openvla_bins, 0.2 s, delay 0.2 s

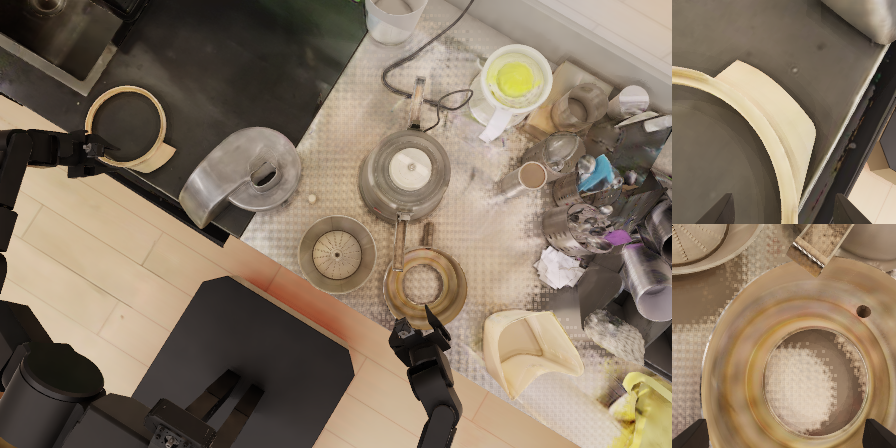R 166 200 1246, -11 -63 77, 85 -46 -26, 67. L -506 -147 1324, 66 4 75, -2 100 -4, 43. Camera 1392, 0 -9 -100

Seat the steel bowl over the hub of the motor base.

126 134 134 115 132 106 157 116 127 134 124 124 142 101
